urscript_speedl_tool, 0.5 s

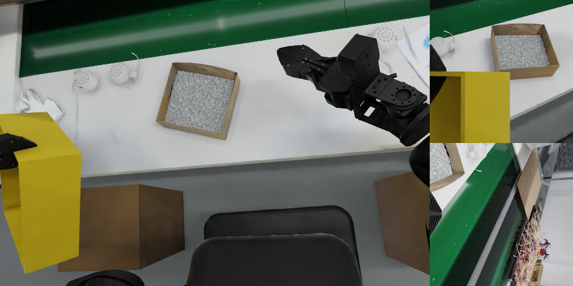R 23 606 301, -68 41 60, 66 0 75, 0. L -487 530 118, 36 85 40, -29 50 -81, 4. Camera 857, -19 96 20, 98 20 0

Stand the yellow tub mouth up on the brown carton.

speedl(in_tool([0.000, 0.000, 0.000, 0.00, 0.00, 0.00]), a=5) # right
rq_move(255) # right
speedl(in_tool([0.044, 0.126, 0.026, -0.19, -0.01, 0.44]), a=5) # left
rq_move(255) # left
